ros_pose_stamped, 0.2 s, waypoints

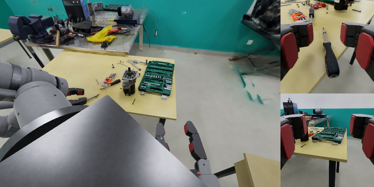R 380 113 205, 66 75 3, 75 -66 -1, 106. L 217 693 57, 90 -28 -34, -32 -95 -5, 70. Base. Head 46 48. Camera 118 44 677, 47 48 -75, 71 -70 0
right_pose: {position: {x: 0.3800, y: 0.1129, z: 0.2046}, orientation: {x: -0.634, y: -0.284, z: -0.654, w: 0.299}}
right_gripper: {position: 0.1059}
left_pose: {position: {x: 0.2174, y: 0.6930, z: 0.0567}, orientation: {x: 0.806, y: -0.144, z: 0.570, w: 0.073}}
left_gripper: {position: 0.0702}
base: {forward: 0.0000, left: 0.0000, turn_left: 0.000}
head: {pan: 0.798, tilt: 0.843}

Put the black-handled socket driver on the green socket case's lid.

right_pose: {position: {x: 0.3800, y: 0.1131, z: 0.2045}, orientation: {x: -0.633, y: -0.284, z: -0.656, w: 0.296}}
right_gripper: {position: 0.1054}
left_pose: {position: {x: 0.2191, y: 0.6921, z: 0.0500}, orientation: {x: 0.807, y: -0.139, z: 0.570, w: 0.071}}
left_gripper: {position: 0.0720}
head: {pan: 0.795, tilt: 0.843}
